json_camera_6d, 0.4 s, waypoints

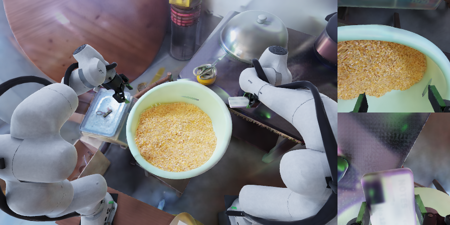R 417 -58 1011, 1 52 85, 2 85 -52, 66. L -210 -89 1027, 44 49 76, 9 -86 50, 87. Camera 1528, -1 -52 -85
{"right": {"position": [0.417, -0.058, 1.011], "rotation": [1.000, -0.019, -0.001, 0.016, 0.854, -0.519], "gripper": 0.066}, "left": {"position": [-0.210, -0.089, 1.027], "rotation": [-0.895, 0.152, 0.419, 0.088, -0.861, 0.501], "gripper": 0.087}}

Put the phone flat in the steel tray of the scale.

{"right": {"position": [0.266, -0.066, 1.009], "rotation": [0.999, -0.043, 0.015, 0.045, 0.854, -0.519], "gripper": 0.026}, "left": {"position": [-0.103, -0.095, 0.995], "rotation": [-0.901, 0.204, 0.382, 0.021, -0.861, 0.509], "gripper": 0.087}}
